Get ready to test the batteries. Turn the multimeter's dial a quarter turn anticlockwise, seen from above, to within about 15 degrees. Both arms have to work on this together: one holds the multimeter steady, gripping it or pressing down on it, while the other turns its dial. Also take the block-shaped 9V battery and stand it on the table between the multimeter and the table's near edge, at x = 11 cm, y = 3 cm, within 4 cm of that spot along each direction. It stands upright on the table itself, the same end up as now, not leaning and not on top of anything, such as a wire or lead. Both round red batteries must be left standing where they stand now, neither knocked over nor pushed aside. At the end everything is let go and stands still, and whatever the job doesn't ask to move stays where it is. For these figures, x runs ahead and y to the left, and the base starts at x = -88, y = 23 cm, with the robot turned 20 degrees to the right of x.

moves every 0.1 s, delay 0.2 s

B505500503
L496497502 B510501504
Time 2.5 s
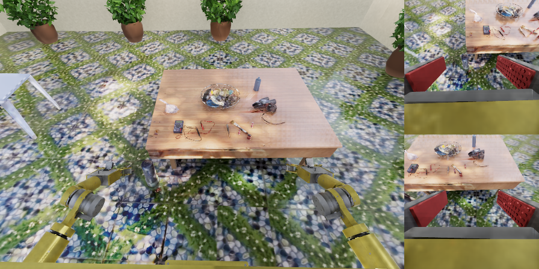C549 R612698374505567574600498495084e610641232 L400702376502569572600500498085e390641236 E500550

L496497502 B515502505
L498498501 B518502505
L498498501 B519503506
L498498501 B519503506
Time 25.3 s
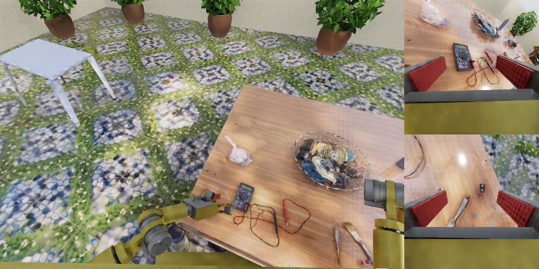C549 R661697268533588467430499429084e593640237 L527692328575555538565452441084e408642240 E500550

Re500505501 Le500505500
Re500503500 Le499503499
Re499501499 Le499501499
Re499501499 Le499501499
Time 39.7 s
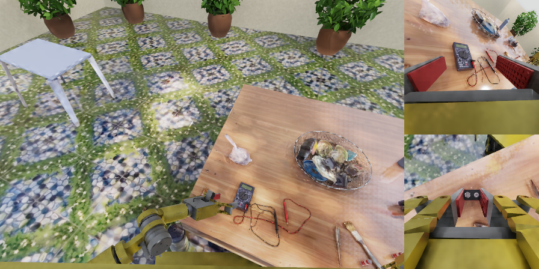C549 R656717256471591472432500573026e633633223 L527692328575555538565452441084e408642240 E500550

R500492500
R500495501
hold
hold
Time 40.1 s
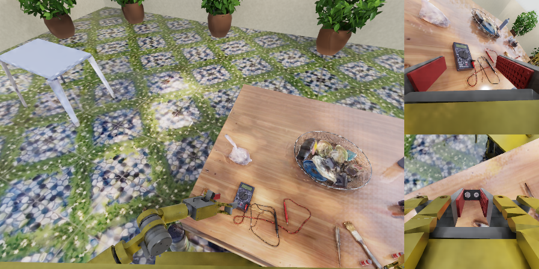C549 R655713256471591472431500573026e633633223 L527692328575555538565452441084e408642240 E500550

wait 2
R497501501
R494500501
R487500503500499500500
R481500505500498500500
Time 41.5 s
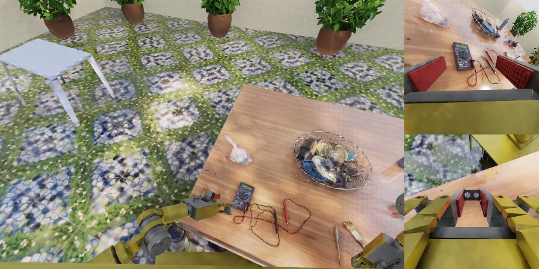C549 R630713263474591469426501567026e617639225 L527692328575555538565452441084e408642240 E500550

R460500513500497500500
R460500513500497500500
R460500514500497501500e473502511
R461500514500497501500e474501511
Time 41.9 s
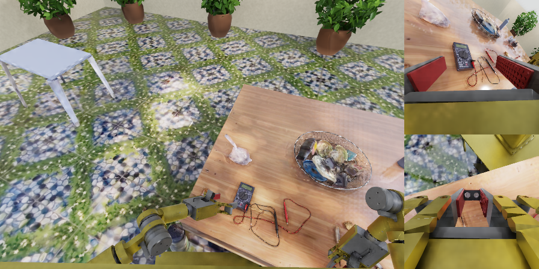C549 R613713269475591468423501564026e607641228 L527692328575555538565452441084e408642240 E500550

R460500514500497500500
R460500514500497500500
R460500514500497501500
R461500514500497501500e491500509
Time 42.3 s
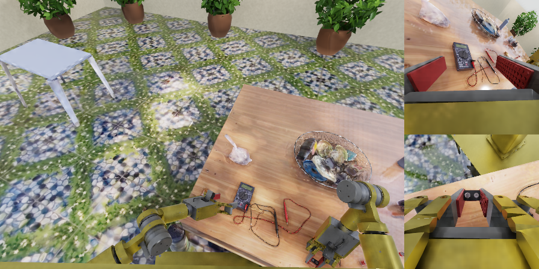C549 R597712276476591467420501561026e597641233 L527692328575555538565452441084e408642240 E500550

R461500514501497500500e495500509
R462500514501497500500
R461501515500497500500
R461501515500497500500
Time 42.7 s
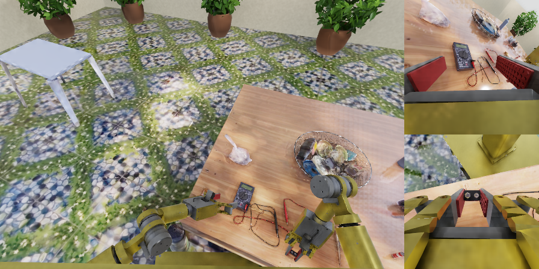C549 R580712282477591467418501557026e592641238 L527692328575555538565452441084e408642240 E500550

R461500515500497501500e499499518
R461499515500497501500e504499520
R468501513500497499500
R470501512500497500500
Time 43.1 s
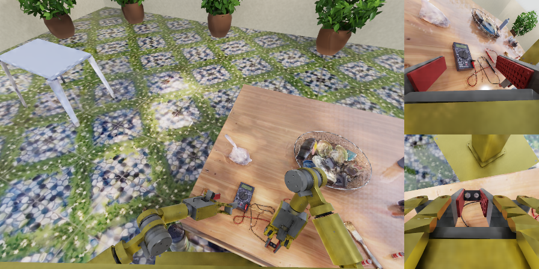C549 R563713289478591466416500554026e587639245 L527692328575555538565452441084e408642240 E500550

R474499511e501497517
R480500508e507498516
R488500506501498499500
R492500503
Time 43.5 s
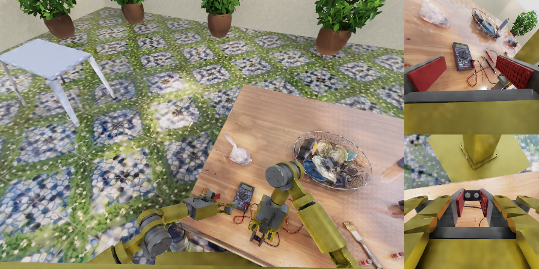C549 R550712294479591465415500552026e586638252 L527692328575555538565452441084e408642240 E500550

R496501502e509500507
Re510501506
hold
hold
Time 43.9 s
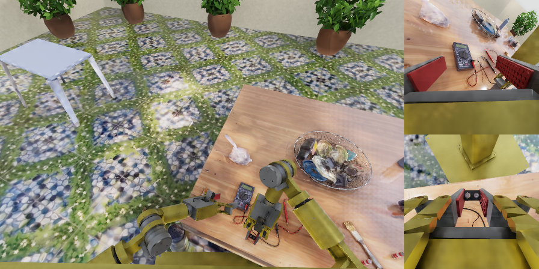C549 R547713295480592465414500551026e588637255 L527692328575555538565452441084e408642240 E500550

hold
R500502500
R500503500
R500505500e515501507
R500507500e519500509
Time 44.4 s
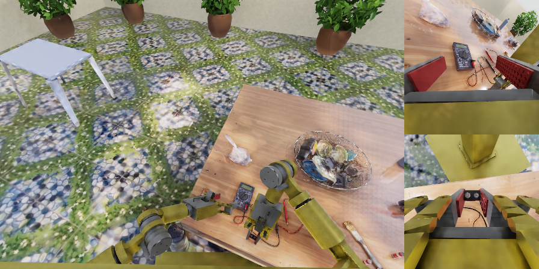C549 R547713296480592465414500551026e589638255 L527692328575555538565452441084e408642240 E500550

R503507501
R501505501
R500503500
R500502499e514499506
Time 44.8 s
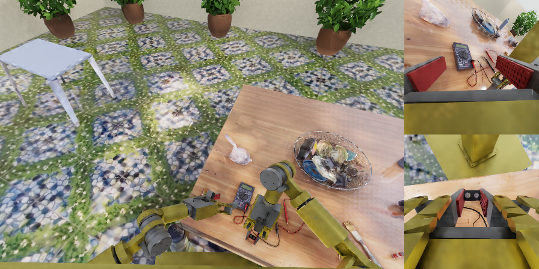C549 R547716296480592466414500551026e594638257 L527692328575555538565452441084e408642240 E500550

Re514499507
R502501500
hold
hold
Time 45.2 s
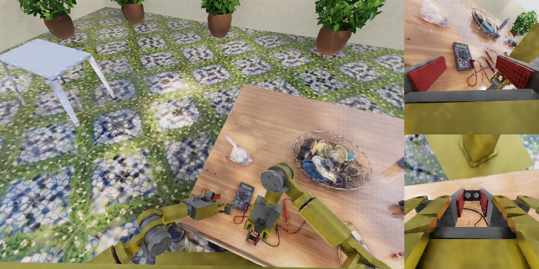C549 R548717295480592465414501550026e597638258 L527692328575555538565452441084e408642240 E500550

hold
hold
R500501500499500500531 L500501500500500500460
R500501500500500500531 L501501500500500500460
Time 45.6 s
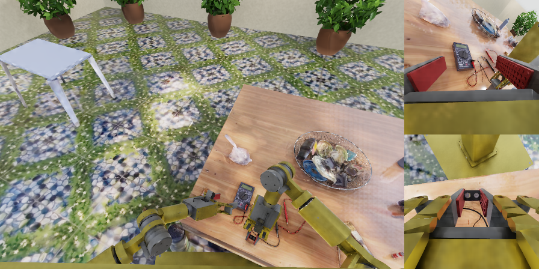C549 R547716296480592465414501551026e597638259 L527692328575555538565452441084e408642240 E500550

R500500500500500500524 L503503501500500500460
R500500500500500501507e510499506 L504505502500500500460
R501496500e512499506 L505505503500500500464
R502491500 L505506503500500500478
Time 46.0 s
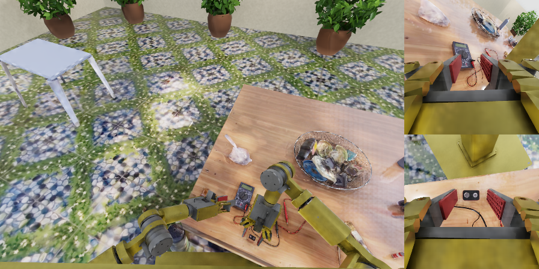C549 R547716296480592465414500551055e597637259 L528693328575555538565452441029e409642240 E500550

R499483500 L506507503e499500508
R499476501 L506507503e499500510
R498473509502502499500 L507506503
R497471516503503498500 L507507503
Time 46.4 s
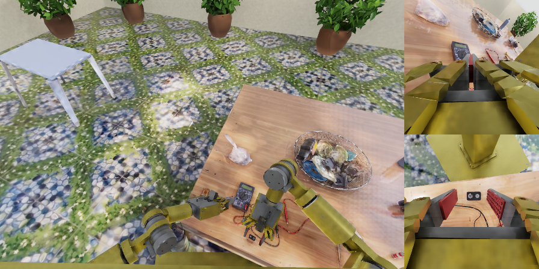C549 R548711296480592465414501551055e599637260 L531695330575555538565451442000e410642242 E500550

R496475527506504497500e501493519 L507507503
R496481537508506496500e501491522 L506507503
R497488547510507494500 L506507504
R495492556512509493500 L506507504
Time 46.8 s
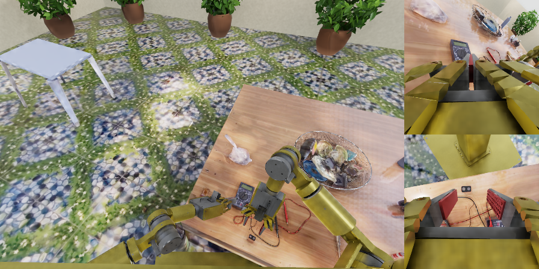C549 R547700305482594472417501556055e598635266 L533699330575555538565452441000e412641245 E500550

R495493556511510492500 L506507503e501499509
R495494554510509492500 L506507503e501499509
R495495546509507493500 L506505503
R496495537507506494500e496482525 L504505502
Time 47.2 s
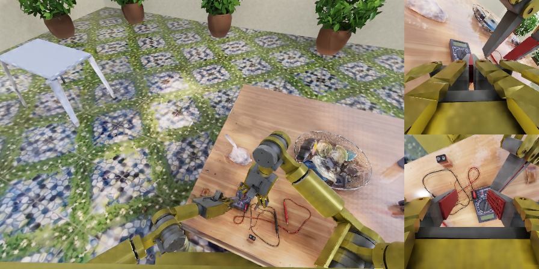C549 R547696328492599490426501567055e593629276 L536701332575555538565451442000e414641248 E500550

R497497525504504496500e503485521 L503502501
R499498516503502497500 L502502501
R500500507 L501502500
hold
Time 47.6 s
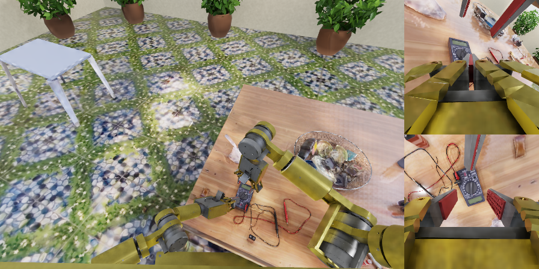C549 R546694343500600499432500573055e590622285 L537703332575555538565452441000e415640249 E500550

Le496500503
Le496500503
hold
hold
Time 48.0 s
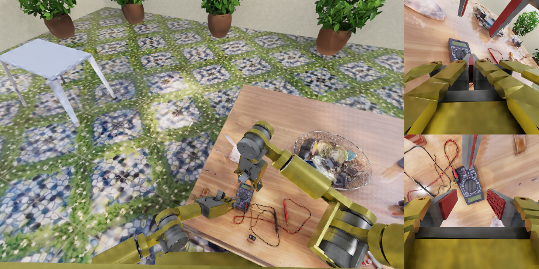C549 R546694344501600500432501573055e590622286 L538703333575555538565451442000e415640250 E500550

hold
hold
hold
hold
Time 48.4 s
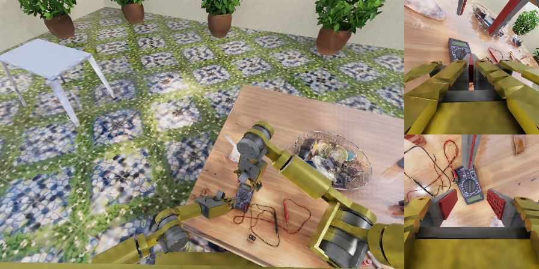C549 R546694344501600500432500573055e590622286 L538703333575555538565452441000e415640250 E500550

R501508499500501500468 L501505500
R501517498500501500468 L502509500
R502526496500501500476 L502514499501501500500
R503533494500501500495e510505496 L502517499
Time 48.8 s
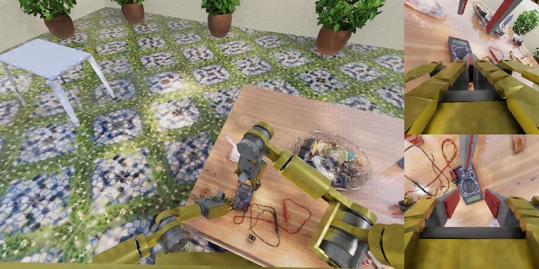C549 R545696344500600501433500574037e591622286 L538705332575555538565452441000e415640250 E500550

R503529495499500500505e510502499 L500516499
R503523498 L500512500e500499508
R501515499 L500508500e499499508
R501508499 L500505500
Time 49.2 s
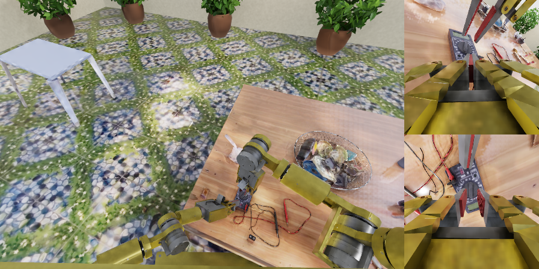C549 R546708343500600501434500575019e593624284 L538711332575554538564452441000e416640252 E500550

R500503500 L500503500
Re505498503
Re505498503
hold
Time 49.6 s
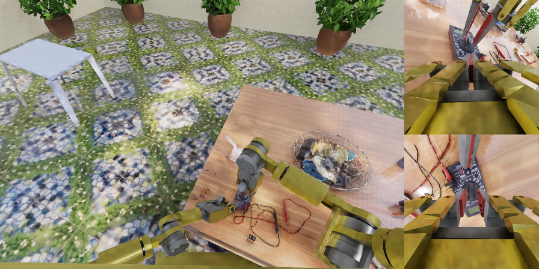C549 R546712342500600500433500575020e594624284 L538713332575554538564452440000e416640253 E500550

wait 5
L500501500
L499502500
L498502499
L499502499
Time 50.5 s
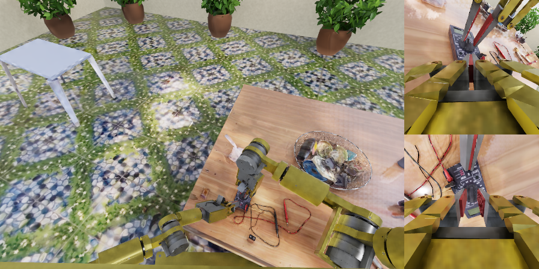C549 R546712342500600500433500574020e594624284 L538713332575554538564452440000e416639253 E500550

L499502500
L499502500
L499502499
hold
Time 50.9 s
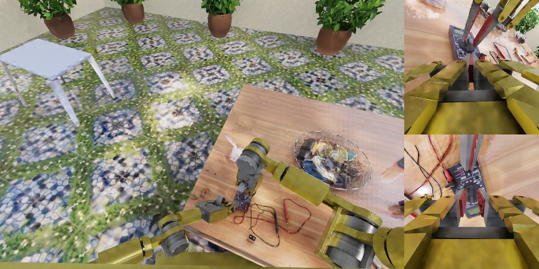C549 R546712342500600500433500574020e594624284 L538713332575554538564452440000e416640253 E500550

L499502500
L499502500
hold
L499502499
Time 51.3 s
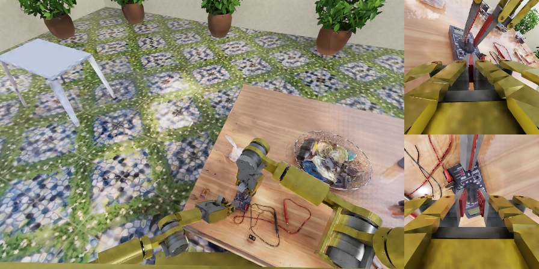C549 R546712342500600500433500574020e594624284 L538713332576553538564452440000e416640253 E500550

L499502499
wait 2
R501502500 L499502500
R501504501 L499502500
R501505501 L499502499
R502506500 L499502499
R501504500
